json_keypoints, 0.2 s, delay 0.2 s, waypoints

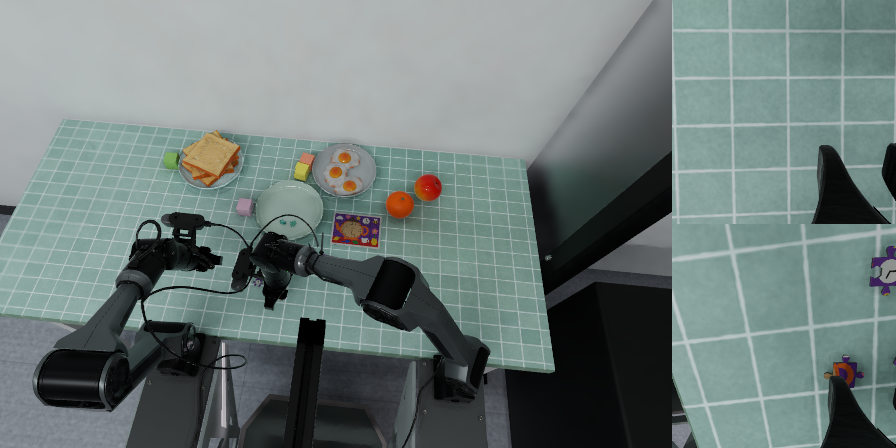R 158 108 31, 0 0 -100, 99 -13 0, 31. L 194 299 82, 35 0 -94, -1 -100 0, 29. Camera -153 -37 979, 46 3 -89, 9 -100 2
{"right": {"points": [157.4, 107.6, 150.8, 132.4, 110.9, 30.7, 183.3, 104.4, 30.9]}, "left": {"points": [152.6, 299.4, 194.7, 193.8, 274.6, 82.1, 194.4, 323.7, 82.2]}}

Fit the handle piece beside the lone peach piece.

{"right": {"points": [154.8, 108.0, 146.4, 130.1, 112.1, 26.2, 181.7, 105.9, 26.6]}, "left": {"points": [153.2, 300.6, 194.1, 193.4, 274.3, 81.3, 194.7, 324.2, 81.2]}}
